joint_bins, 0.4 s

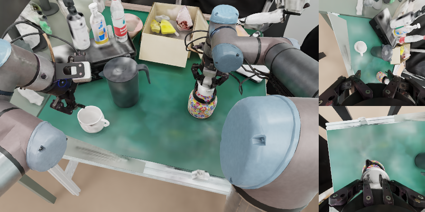R joints 87 -73 97 -114 -90 17, 589 -205 157, 0 -1 -100, 34 94 -1, 34. L joints 61 -114 125 -134 -96 87, 435 188 318, 41 -34 -84, 78 -35 52, 87. Camera -3 -7 858, 58 -2 -82, -1 -100 1

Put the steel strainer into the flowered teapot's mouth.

127 132 133 119 129 127 153 128 128 128 128 128 128 255
